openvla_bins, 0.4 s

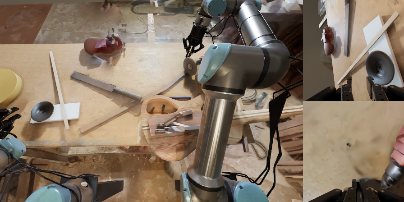R 218 -270 902, -25 76 59, 84 48 -25, 9. L -563 50 626, 16 -46 87, -14 86 48, 30. Camera 757, 1 -45 -90

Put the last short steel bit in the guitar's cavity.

128 116 104 128 128 128 0 128 128 128 128 128 128 87
